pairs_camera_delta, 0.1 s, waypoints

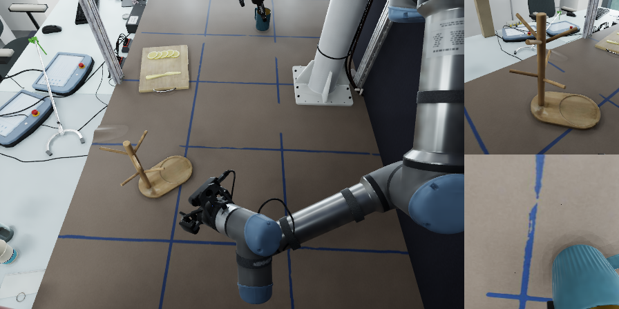R 180 -751 1639, 34 51 79, -8 -82 56, 7. L -113 139 851, -59 -8 81, 66 -63 41, 87. Camera 1011, -1 -57 -82

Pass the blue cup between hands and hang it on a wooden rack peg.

R: position x=+0 y=-11 z=-12 rotation rx=-0.3 ry=+0.0 rz=+0.2 grip=-7 | L: position x=-4 y=-6 z=-1 rotation rx=+1.2 ry=-0.9 rz=+1.9
